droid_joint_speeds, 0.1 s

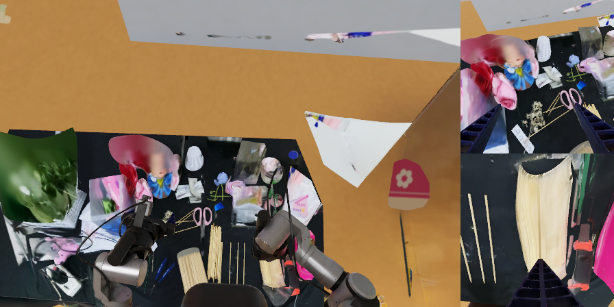R joints -47 -39 46 -94 -55 93 -45, 338 -168 62, -1 0 -100, 12 -99 0, 2. L joints -8 10 6 -138 15 84 93, 437 213 248, 81 -14 -58, -19 -98 -2, 103. Camera 47 -34 1371, 48 1 -88, 4 -100 1

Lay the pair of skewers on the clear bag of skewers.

[0.01, 0.02, 0.01, -0.03, 0.02, 0.00, 0.06, 1.00, 0.00, 0.00, 0.00, 0.00, 0.00, 0.00, 0.00, 0.00]
